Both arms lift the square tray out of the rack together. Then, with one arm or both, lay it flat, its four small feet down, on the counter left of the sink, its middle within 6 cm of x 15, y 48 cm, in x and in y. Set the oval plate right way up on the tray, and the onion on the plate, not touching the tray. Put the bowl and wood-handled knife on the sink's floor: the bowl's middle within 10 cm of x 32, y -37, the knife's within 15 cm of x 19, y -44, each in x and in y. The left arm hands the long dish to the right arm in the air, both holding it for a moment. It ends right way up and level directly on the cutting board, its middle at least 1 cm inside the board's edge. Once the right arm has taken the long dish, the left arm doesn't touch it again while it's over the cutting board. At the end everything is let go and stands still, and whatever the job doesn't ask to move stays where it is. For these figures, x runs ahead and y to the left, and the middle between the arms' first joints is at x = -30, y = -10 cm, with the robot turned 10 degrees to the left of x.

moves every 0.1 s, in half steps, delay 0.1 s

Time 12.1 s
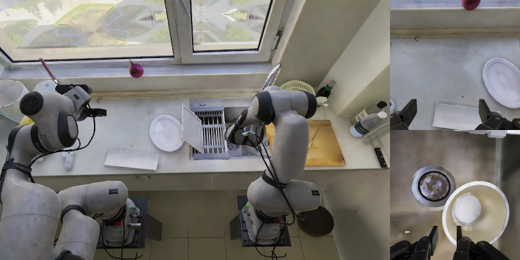C561 R572811421500598522501478598030e572650361 L385693385500588548600500500089e407645236

R520298403488506499500
R526304398486508501500
R536334404488524505500
R547362411488536507500
R564408424490556509500
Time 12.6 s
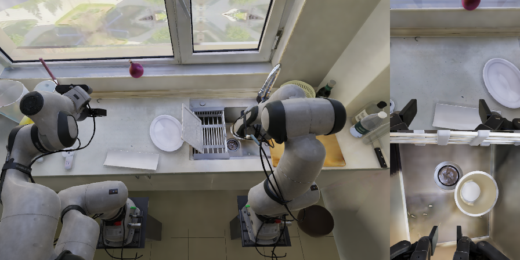C561 R581779409503599516506484599030e571626334 L385693385500588548600500500089e407645236

R577442439493568510500
R583468453495578510500
R588484463494582508500
R592490469494582508500
R597490472494584508500
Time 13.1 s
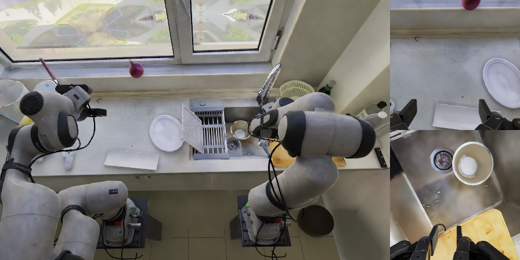C561 R598773401504599513549487586030e578621320 L385693385500588548600500500089e407645236

R599488478494584508500
R599486482494586508500
R599488486494586508500
R599490486494586508500
R599494488492586508500
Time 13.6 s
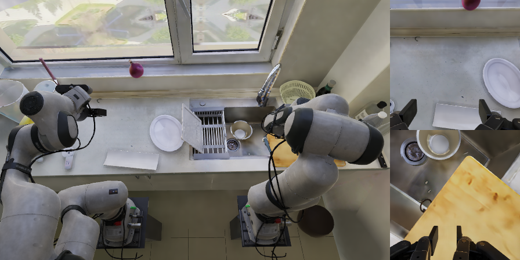C561 R617771397505599509585491552030e581621320 L385693385500588548600500500089e407645236

R601496488492586508500
R601498488492586508500
R604500490492586508500
R604500490492588508500
R604500490492588508500
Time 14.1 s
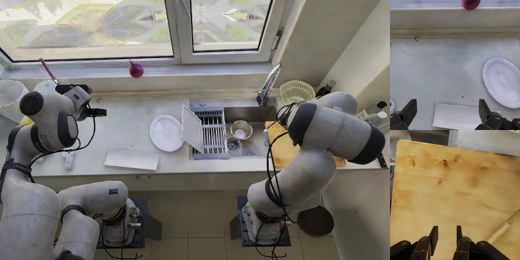C561 R636770393504600505600496504030e584622324 L385693385500588548600500500089e407645236

R604500492492586508500
R602500492492584508500
R592500495492576508505
R582500495492570506505
R562500498494556506500e518520537
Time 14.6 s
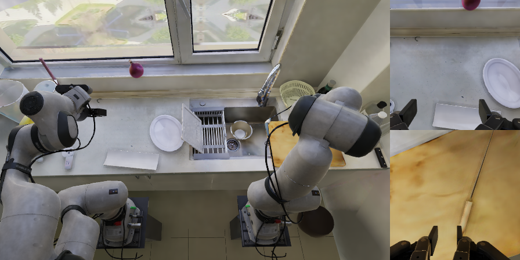C561 R655770390502600502590499457036e587625330 L385693385500588548600500500089e407645236

R544500501494544504500e516516529
R524500505496530504500
R506498508496520504500
R497498510498512506500
R493498510498510506500
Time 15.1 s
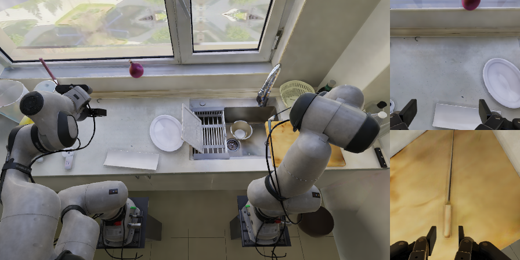C561 R661770389502600501583499444036e589627334 L385693385500588548600500500089e407645236

R494498508498510504500
R496498508498510504500
R496498508498506504500
R498498506
hold
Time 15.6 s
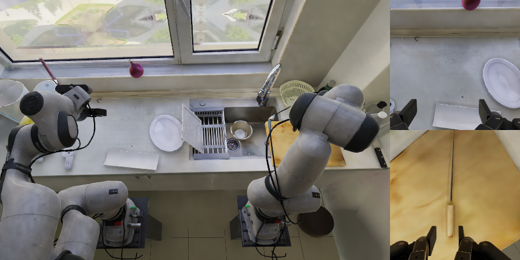C561 R660770390500600500581500442036e589628334 L385693385500588548600500500089e407645236

hold
hold
hold
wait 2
R498520498
R498542496
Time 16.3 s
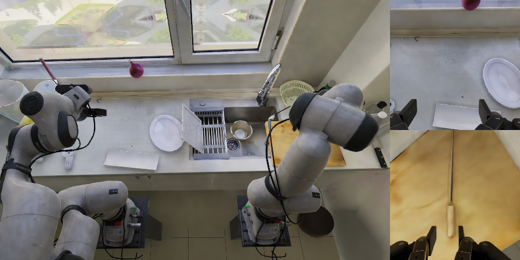C561 R660770391499600500581500441036e590629336 L385693385500588548600500500089e407645236

R500570492
R505592490500498496500
R510590491500496494500
R512582491500496494500
R514558497500494494500
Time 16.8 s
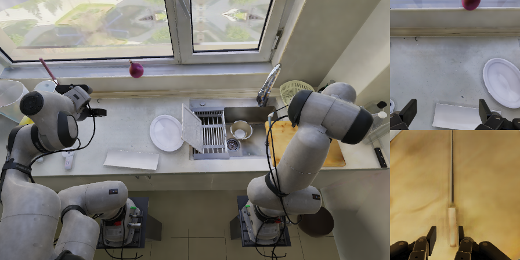C561 R658784389497600499579501439036e592633342 L385693385500588548600500500089e407645236

R516538501502494494500
R516518503504494496500
R516508503504494496500
R514508499502494496500
R512508497502494494500
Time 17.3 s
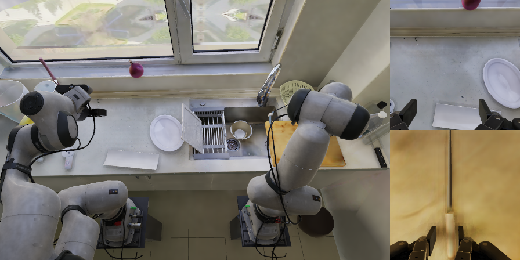C561 R659787390497600499579502438036e593636346 L385693385500588548600500500089e407645236

R510508497502494494500
R510508497502494494500
R508508496500496496465
R506508494500496498465
R502508494498498498467
